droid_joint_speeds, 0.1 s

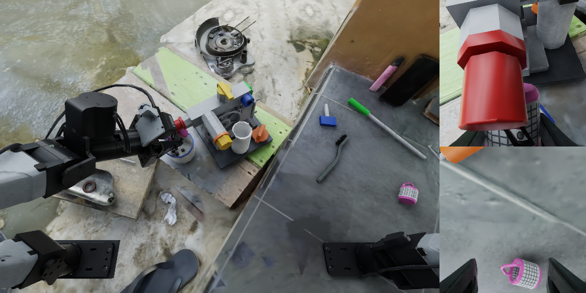R joints -63 111 81 -77 -11 26, 161 -594 203, 4 33 -94, -100 2 -4, 53. L joints -30 79 32 7 25 26, 272 109 238, 40 -72 -57, -90 -42 -11, 36. Camera 54 0 692, 39 0 -92, 0 -100 0

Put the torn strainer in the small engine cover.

[0.39, -0.34, -0.33, 0.08, 0.30, -0.76, 0.45, 0.01, 0.02, -0.12, 0.30, 0.07, -0.19, 1.00]
